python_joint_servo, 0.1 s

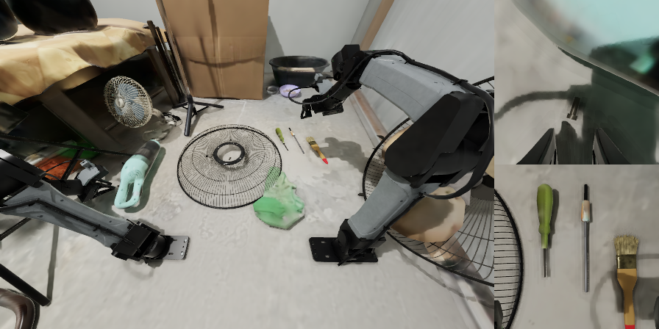R joints 3 105 105 -59 -5 -8, 456 -269 224, 51 11 -86, 22 -98 0, 98. L joints 68 115 75 -52 35 109, 219 598 35, 53 -24 -82, -59 -79 -15, 25. Camera -69 -3 548, 62 2 -78, 1 -100 -1
right.servo_j([0.051, 1.836, 1.835, -1.032, -0.089, -0.138])
right.gripper.move(0.098)
left.servo_j([1.193, 2.004, 1.308, -0.910, 0.616, 1.897])
left.gripper.move(0.025)

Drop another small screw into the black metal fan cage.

left.servo_j([1.186, 1.999, 1.311, -0.922, 0.622, 1.889])
left.gripper.move(0.027)
